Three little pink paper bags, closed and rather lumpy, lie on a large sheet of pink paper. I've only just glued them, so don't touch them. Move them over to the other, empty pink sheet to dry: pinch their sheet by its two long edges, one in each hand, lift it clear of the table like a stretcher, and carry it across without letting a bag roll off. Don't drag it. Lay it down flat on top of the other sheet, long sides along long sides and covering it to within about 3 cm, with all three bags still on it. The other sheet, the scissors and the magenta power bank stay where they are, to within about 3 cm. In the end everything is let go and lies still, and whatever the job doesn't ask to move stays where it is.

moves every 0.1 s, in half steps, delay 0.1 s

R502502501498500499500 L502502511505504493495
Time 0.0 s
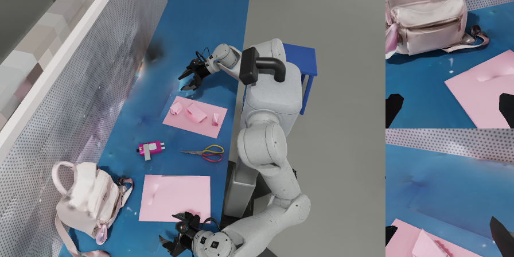C555 R484753496419558489489503599082e603739465 L476751322431557545554500584083e584735335

R504504501496500499500 L504506525508510488495
R506506502494500498500 L504508529509514486500e508470448
R508508503494500498492 L504508529508512484495e513462441
R507508505494500498492 L510512527507512481495
R507508505495500496495 L507510528508512484500
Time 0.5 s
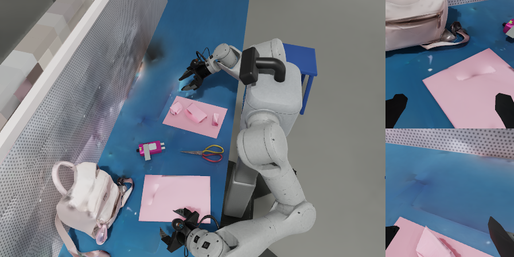C555 R485754495420558487489507599079e603739466 L477752328440560553560489580077e585731328

R507506505 L505508527507512486500e498468453
R506506502496500499495 L504506529507512486500e500462447
R508508503494500498495 L510512527505512485500
R507508505495500496500 L508510526505512485500
R507508505495500496500 L507508528507512486500e488468457
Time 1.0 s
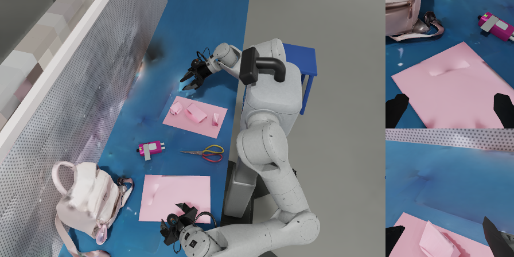C555 R486756496421559484489511599070e603739466 L478754335454563563565476572074e583725317

R508506503497500497495 L504506529507512487491e489462454
R507506505497502497495 L510512527503512486491
R508506503497502497500 L507510528505510487495
R508508503494500498500 L505508527507510487500
R508508503 L503506529504510489495e478464460
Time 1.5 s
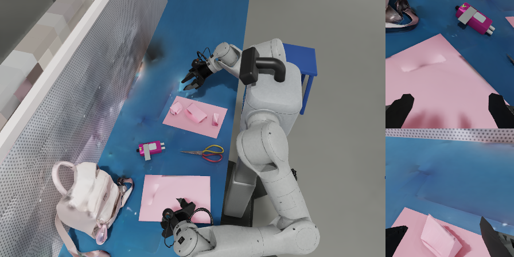C555 R488757496423561482489515598066e604738467 L480756343469564571568463563066e579718308

R507508505497500497500 L503504529504510489495e477458458
R508506503498500495500 L511512527503512486500
R508506503498502495500 L508512526502510488500
R506506502497502497500 L504506529503510491500
R506508502497500497491 L504504529503510491500e471472473
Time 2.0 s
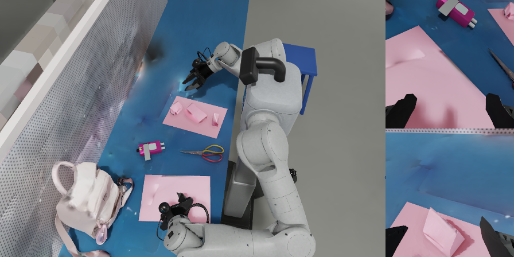C555 R489759496424562481490518598066e604738468 L481757350481563575569455556061e573713302

R508508503497500497491 L503504529503508491500e470466470
R507508505497500497495 L508510526501510490500
R508508503497500497500 L508510526501510490500
R508508503498502495500 L503506527501508490500
R508506503498502495500 L501504526503508492500
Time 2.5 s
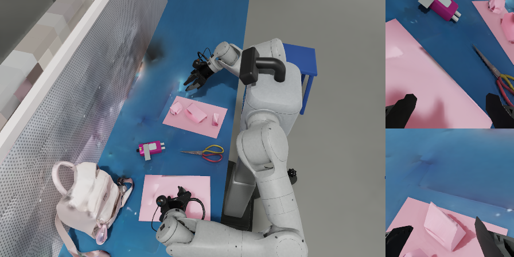C555 R490761497426564479491521597057e604738469 L483759358494562578569446548061e565708297

R508506503497500497500 L501506528502508494491e467480484
R508508503497500497500 L503506529500508494491e466476484
R509508505498500495500 L506508525499508491495
R508506503498500495500 L503506527501506492500
R507506505499502496500 L501504528500506494500
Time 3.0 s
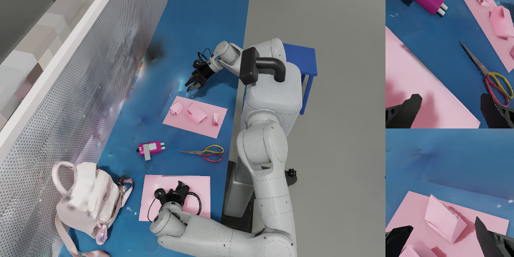C555 R492762497428566477491524597057e604737471 L484761365503561579568441543053e558705294

R508508503498502495500 L501504528500508494500e465482490
R508508503 L501504528500508494500e462478488
R508508503499500496500 L502506524499508496500
R506506502 L500504517
R506506502499500496492 L500504519499504497500
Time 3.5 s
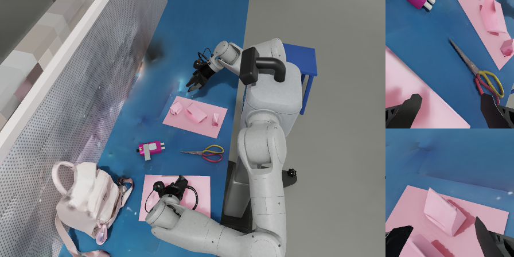C555 R493763497430568477493525597057e605737472 L485762372511560579567437539053e550703293

R508508503498502495492 L502504524498504495500e470484496
R508508503498502495495 L501504528498504495500e466482494
R508508503 L501504526497506497500
R508508503499500496500 L503504529499506497500
R508508503500502494500 L500502530499504497500
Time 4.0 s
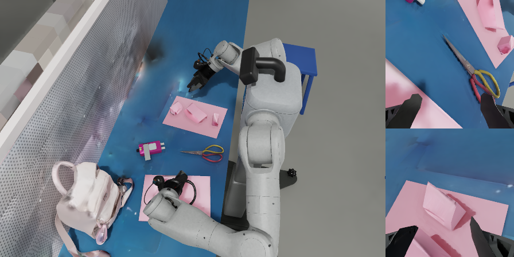C555 R494765498432570477494527596049e606736473 L486764378517561577566434537053e544702293

R508508503500502494500 L501502532499504496500e473502505
R506508500498500493500e537454556 L501502532499506497500e469498504
R506506500498500493500e537450562 L498502518
R515516499501500490495 L498502518498502499491
R511514498500500494495 L501504526497502497491
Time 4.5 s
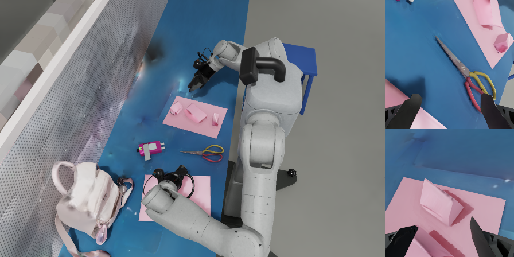C555 R495765499434572477497527596048e610729482 L487765384521562576565433536051e538704295

R510510497500500494500 L502504530496502499495e476504506
R506508500500502494500e511474527 L499502532498502499500e475498506
R509510499500500494500 L501504528496504499500
R509510499499500496500 L502504530
R508508501500500494500 L501502532498504499500
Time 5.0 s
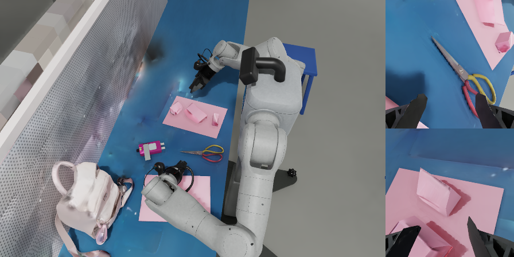C555 R497767499437575478499527596045e613724487 L488767391524564573564433537045e534707297

R508508501500502494500e507474528 L504504531497504497500e473502510
R508508501 L498500523e473490503
R508508496499500496495 L498502518496500501495
R507508498500500494495 L498504523493500502495
R507508498500500494500e505478523 L504502529496502501500
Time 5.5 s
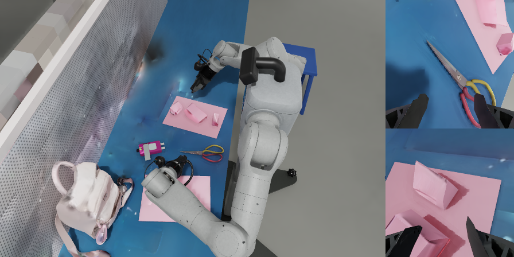C555 R498769499440577479501527596042e614720491 L489769397526566571563433539042e529708299

R509508499500502494500 L504502531496502501500
R508508501500502494500 L502504530494500500500
R507508498500500494500 L502502530494502500500
R507508498502500494500 L502502530496502501500
R509510499502502494500 L502502530495502502500
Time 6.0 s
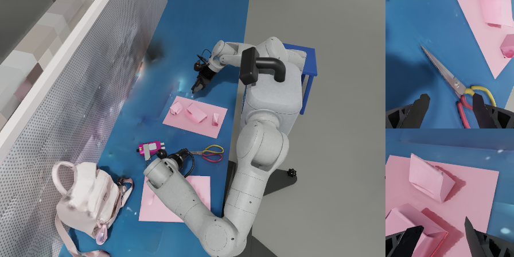C555 R500770499443580480504527596040e614716495 L490770404527569567563435543040e523707301

R507506498e502476520 L503500522
R507506498500500494500e500474523 L503500522496500501500
R508508501503500492500 L503504527493498502500e476496513
R506506502502502494500 L506502532493498502500
R507506498500502494500 L502502530493498502500
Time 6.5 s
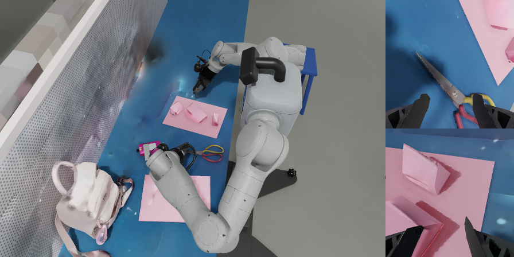C555 R502772500447583482507525597040e614712499 L490772410525573563563438547040e518708304

R504506499502502494500e496476522 L506502532493500502500
R507508498502502494500e498474523 L508504532493500502500e469496521
R510508497502500494500 L506502532493500502500e465490520
R509508499502500494500 L500502530493498502500
R505506498500502494500 L499498525496498501500
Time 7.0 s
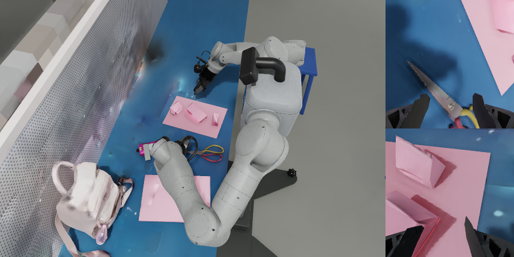C555 R503774500451586485510523597040e614709502 L491774417523578558562442553040e512708309

R503504499499502496491e493472525 L504502525495498502491
R502504501501502496492e494464530 L503504527492496504491e465486521
R511508504505502491495 L508502532491496501495e459480526
R508506501503502492500 L499502527490498505500
R503504497502502494500e490476522 L499502532492498506500
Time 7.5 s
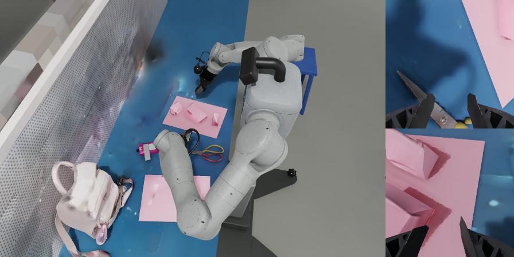C555 R504775501455588487514521597032e612705506 L492775423520583553561447560032e505708315

R504504499e488464528 L504504531490496503500
R510508501503500492500 L506504532490496503500e468494535
R508508501503504492500 L504504531490494503500e468492537
R504506501505504493500e484474522 L500502530488494504500
R505506498502502494500e481462529 L503502533490494505500
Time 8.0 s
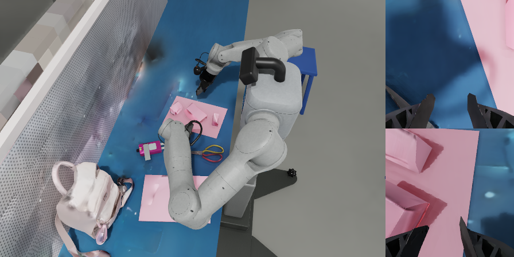C555 R506777501459591490517518597032e610701510 L493777430515587546559454567032e499708322

R508506501503500492500 L505504534490496503500
R508506503503502492500 L506506530489494502500
R506506502505504493500e479470522 L504504531488492504500
R506506500505504493500e476464525 L506504532490492505500
R511508500505502493500 L506504532490492505500
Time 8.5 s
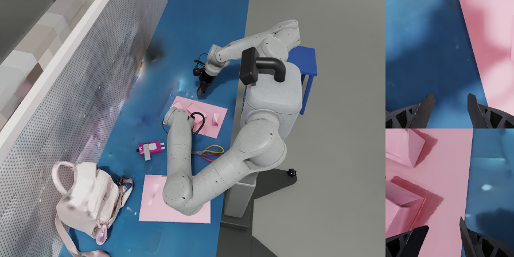C555 R507778501464593494522515596032e606694515 L493778437510592537555464575032e494710334

R506506500503502492500 L506506530488492504500
R506506500503504492500e477478517 L506504532488492504500
R503506503504504495500e477476517 L506504532488492504500
R508508503505502493500 L504504531488492504500
R506506500505502493500 L505504527490492505500
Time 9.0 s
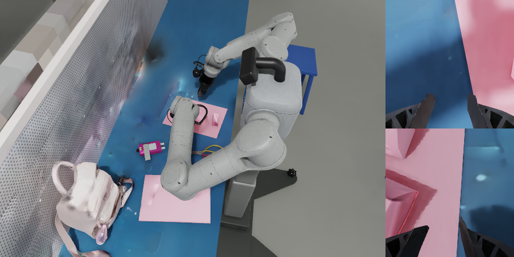C555 R509780501470595498526510596032e601689520 L494780444502597526549477584032e491712348

R504504499 L505502521492494504500e483480541
R503502499501502496500 L504502518492494504500e481472540
R503502499501504496500 L495500520492494506500
R502502501503502497500 L500500519492494504500
R503504499503502497500 L503502516492494504500
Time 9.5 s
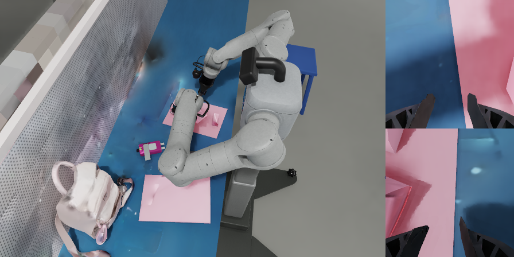C555 R510781502474597501529506596032e597687521 L495781449498598518544485589032e488709359

R501502498 L504502514494496504500e487470536
R503502499501500496500 L504502514495496502500e484460534
L492498512494496504500
R499502502501502498500 L495500513494496504500
L501502509
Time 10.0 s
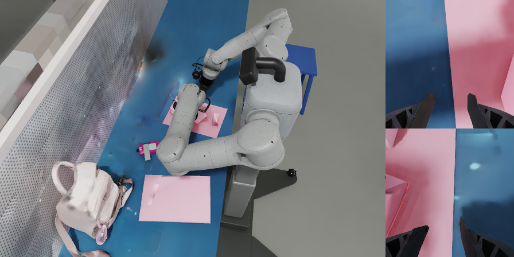C555 R511781502477597503530504595032e595686522 L495782452494599512539491591032e486704367

R501502503503502499500 L504500508497498501500e491468524
L500500506495496502500e488460528
R501500498501500498500 L491498507496498505500
R501500498 L497500509497496503500
R500500500501502498500 L501502509495496502500e497478527
